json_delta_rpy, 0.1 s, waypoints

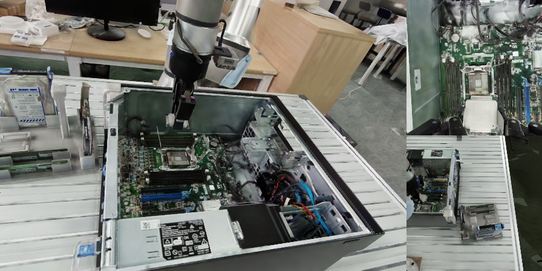R 335 -81 157, 0 0 -100, 100 -9 0, 44. Camera 763 -214 491, -70 34 -63, 25 94 23

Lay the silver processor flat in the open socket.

{"arm": {"position": {"x": 5.0, "y": 19.4, "z": -80.0}, "rotation": {"roll": 0.1, "pitch": 0.0, "yaw": 1.1}, "grip": 0.05}}
